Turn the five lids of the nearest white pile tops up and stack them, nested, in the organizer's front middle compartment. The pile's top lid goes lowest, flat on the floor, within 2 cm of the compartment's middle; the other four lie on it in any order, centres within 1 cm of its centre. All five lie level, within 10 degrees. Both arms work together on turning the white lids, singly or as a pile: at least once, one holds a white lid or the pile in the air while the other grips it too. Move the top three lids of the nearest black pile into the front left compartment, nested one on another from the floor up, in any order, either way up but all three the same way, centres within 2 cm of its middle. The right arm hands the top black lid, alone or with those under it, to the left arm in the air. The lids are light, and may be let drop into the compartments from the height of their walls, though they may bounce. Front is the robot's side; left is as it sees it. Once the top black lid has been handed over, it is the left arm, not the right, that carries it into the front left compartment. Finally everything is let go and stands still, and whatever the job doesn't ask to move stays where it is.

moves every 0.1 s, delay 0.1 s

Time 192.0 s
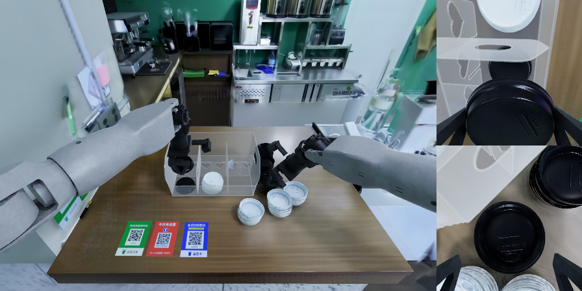C536 R552640397462587532570504571089e636575293 L468628400500599510501510401080e411577302 E500536

R497503502 L498500502
R497504502e497495504 L498502501
R498502502e498494503 L498502501
R499498502 Le498494501
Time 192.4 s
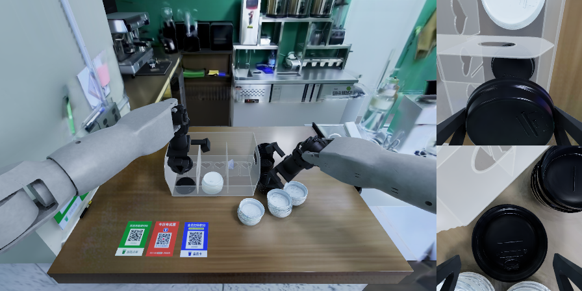C536 R551643397463587532570503572089e634575294 L467628401500599511501511401080e411576302 E500536

R499493503 L498499501e498493501
R499493503 L498497501
R499496501 L498497501
R499497501 L498497501
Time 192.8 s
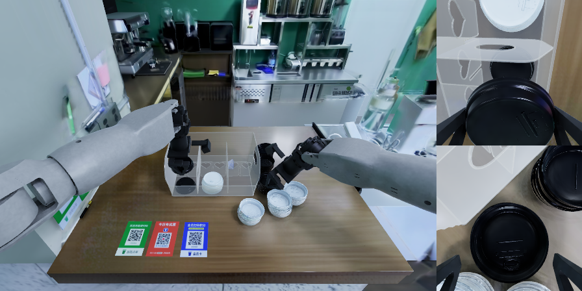C536 R551643398463587532570503572089e634574294 L468629400500599511501511401080e410576302 E500536

R499497501 L498498500
R499497501 L498499500
L498498500
L499499500
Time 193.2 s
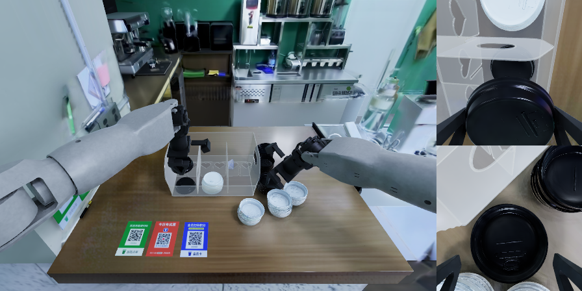C536 R551643398463587533570503572089e634574294 L467629400500599511501511401080e410576302 E500536

hold
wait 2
R500501500 L501507501
R499503501 L501515501
R498507502 L502523502
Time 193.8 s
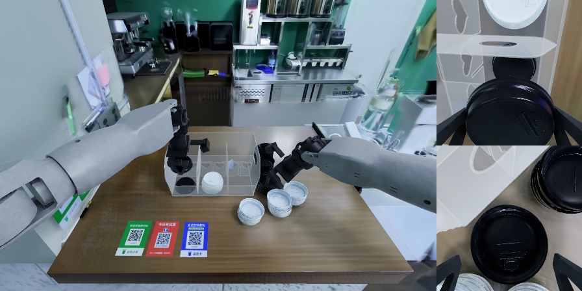C536 R551643398463587533570503572089e634574295 L466629401500599512502512401080e410576302 E500536

R496508502 L504527500
R496507501 L505525499
R498505501 L504517499
R499506500 L503513500
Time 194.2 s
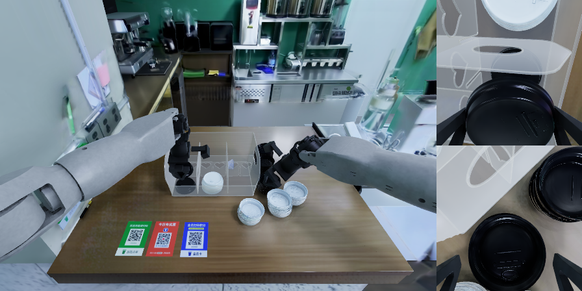C536 R549643400462586534570502572089e632574296 L467637402500599512503512401080e412579302 E500536

R500506500 L502511500
R499506499 L503510500
R499505500 L503509500
R499505500 L503510499500501500500
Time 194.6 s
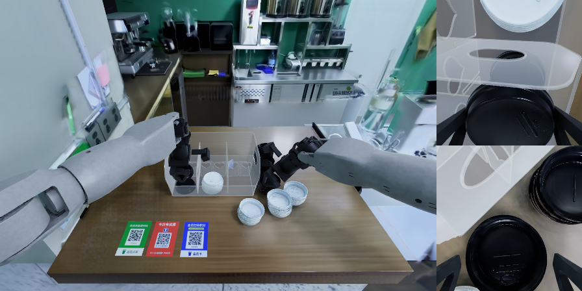C536 R549644401462586534570502572089e631575296 L467641403500599512503512401080e413581302 E500536

R500504500 L503508499
R500504499 L502507499
R500505499 L503508500
R500504499 L502506499
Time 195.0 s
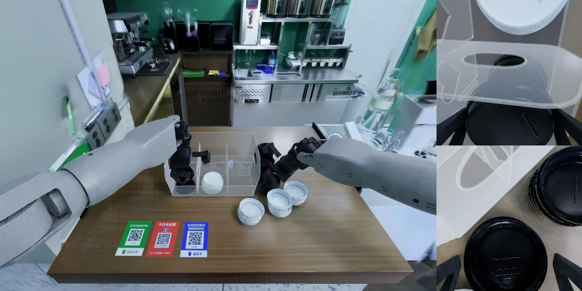C536 R549645401462586534570502572089e631575296 L467643403500599513502513401080e414582302 E500536

R500503499 L502504498
R500502499 L502502499
R500502499 L502501499
R501502499 L502501499
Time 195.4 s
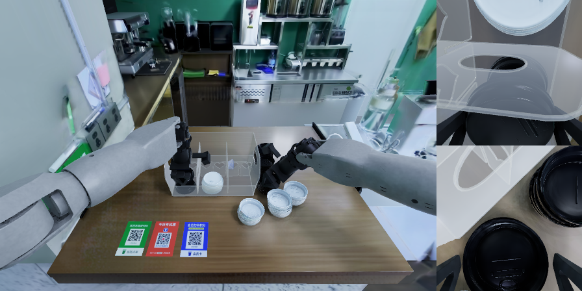C536 R549646401463586534570502572089e631575296 L467644403500599513502513401080e414583302 E500536

R501501499 L502501499
hold
hold
hold
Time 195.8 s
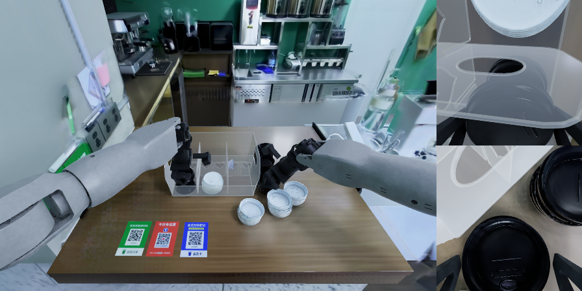C536 R549646401463586534570502572089e631576296 L467644403500599513502513401080e414583302 E500536

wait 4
R500499500500501500495 L500499500500500500514
R500498500500501500495 L500499500500500500505
R500499499500500500492
R500499500500500500492
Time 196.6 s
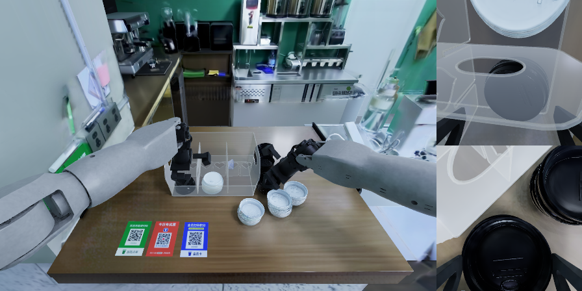C536 R549647401463587534570502571082e631576296 L467644403500599513502513401085e414583302 E500536

R500498501500500500492
R499498500500500500492
R500498500500500500495
R500499500500500500495
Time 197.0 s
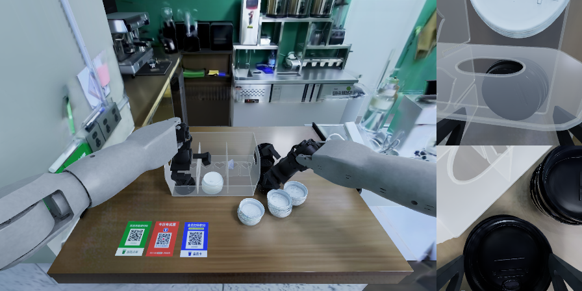C536 R549647401463587534570502571080e631576296 L467644403500599513502513401085e414583302 E500536

R501491502500500500506 L500494501
R501484504 L500489502
R504466503499500502500 L500476501
R505449502499500504500 L500466499501500498500
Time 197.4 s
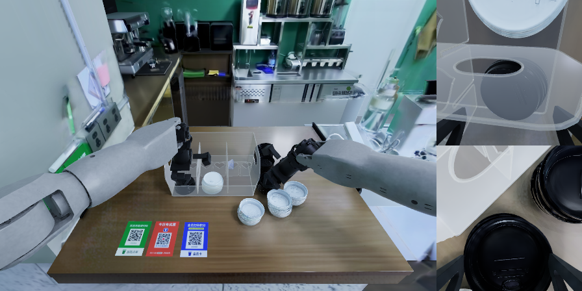C536 R549646400463587532570503571080e631575296 L467644402500599511502511401085e414583302 E500536

R508438504499501511500 L500452499503501491500
R510439504498501516500 L497446498504501485500
R505456498497501518500 L494452494504501482500
R498467495497501519500 L497462489505501481500
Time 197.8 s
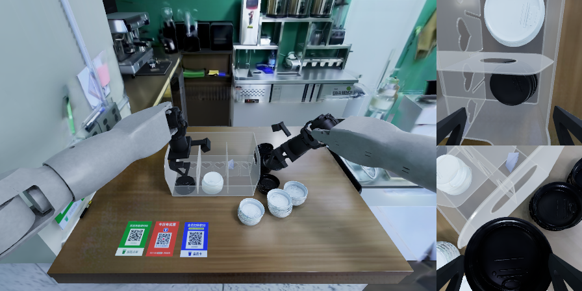C536 R551618402445578531568520571080e636569294 L470624401519597516502516401085e406580298 E500536

R483482487496500518500 L505475481504502482505
R474491481495500516500e505503494 L510488474502502485505
R474495482496499512500e503500497 L509497476501501489500
R475492483498499510500 L510495479501501489500
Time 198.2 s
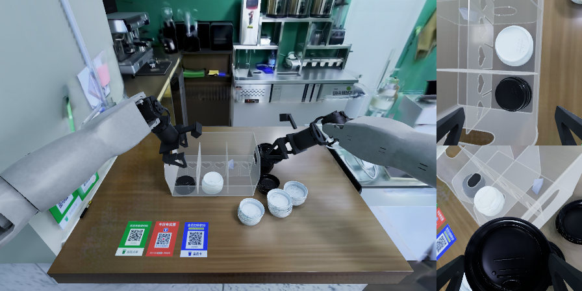C536 R543614397430566526562539569080e640570291 L473615395539590520503520402089e398582292 E500536

R472488484498500512500 L510491479502502489500
R469488480497500514500 L510487479503502488500
R479494486498499508500 L504493485502501492500
R480500485498499508500 L505495485501500492500
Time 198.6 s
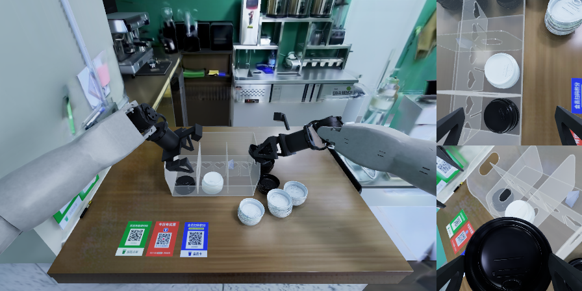C536 R532608391419554524554550568080e640572290 L479611387554582521504523403089e393587285 E500536

R474496483497500511500 L509491483502501489500
R470494481496500513500e499508498 L512492478502502487500e493518481
R468493478496499514500e498510498 L509492480503501486500e493520479
R468491480497500516500 L510494479502502485500
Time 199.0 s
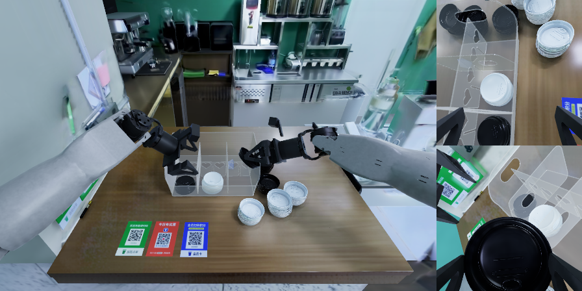C536 R521606384411540522544562565080e640577289 L484606380569568525508527404089e390593278 E500536

R474494483497500513500 L508498482501502488500
R474498482496499514500 L507496484502502487500
R471494481496499518500 L510491482503502483500
R471493480495499520500 L508490483504502481500
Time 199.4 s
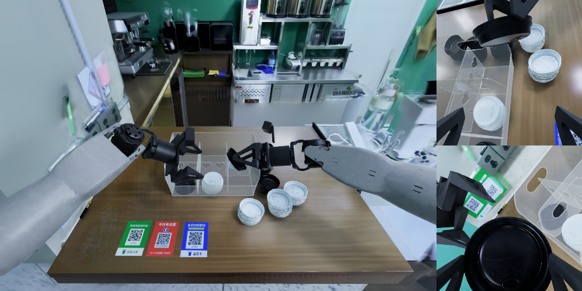C536 R513603379405523522532571563080e638582288 L489604374581554524509528404089e388599272 E500536

R473495481495499520500 L507496484503502481500
R478496486495500520500e487532494 L505498487503502481500
R481498488495500520500e485534493 L505497489503503481500
R485501489494499520500 L503496493503503481500
